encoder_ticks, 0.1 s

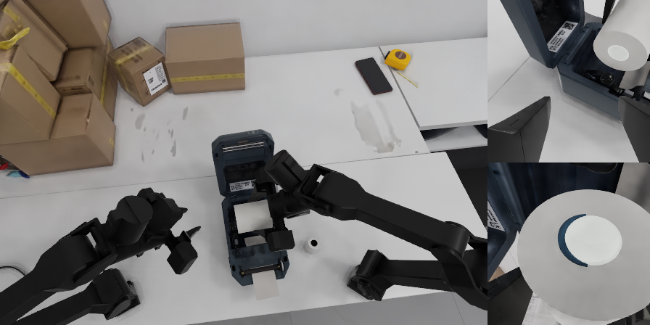R joints -2 71 51 -37 -20 137, 153 -32 153, 7 60 -80, -98 -11 -16, 64. L joints 9 37 40 -43 0 -1, 134 116 200, 43 -63 -65, -82 -57 1, 49. Camera -81 3 851, 48 -2 -88, -6 -100 -1
2026,2861,2630,1625,1826,3606,64,2149,2471,2502,1560,2045,2040,49

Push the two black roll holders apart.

2028,2861,2596,1667,1826,3613,50,2149,2469,2501,1560,2045,2040,50
